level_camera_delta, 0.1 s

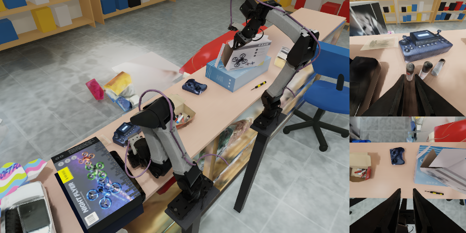R 315 553 1166, -35 88 31, 68 1 73, 23. L -194 839 717, -59 42 70, 76 -1 65, 20. Camera 857, 0 66 75, 100 0 0

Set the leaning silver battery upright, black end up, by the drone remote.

R500500500 L498489502503501503499
